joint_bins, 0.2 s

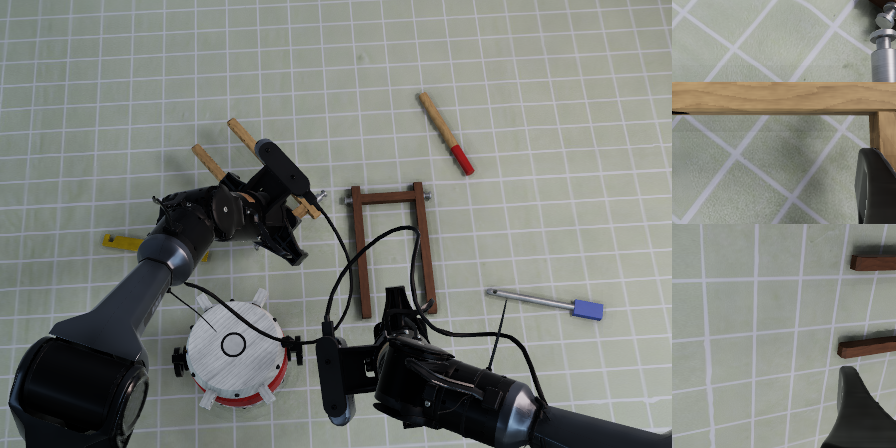R joints 64 90 -70 -23 66 -23, 215 -39 147, 35 -5 -93, 93 9 35, 20. L joints -20 112 -74 -28 32 53, 415 87 50, 31 -39 -87, -79 -62 0, 12. Camera -5 42 1074, 37 -2 -93, -4 -100 0

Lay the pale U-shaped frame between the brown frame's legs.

114 115 141 140 123 125 48 118 124 132 123 131 142 0
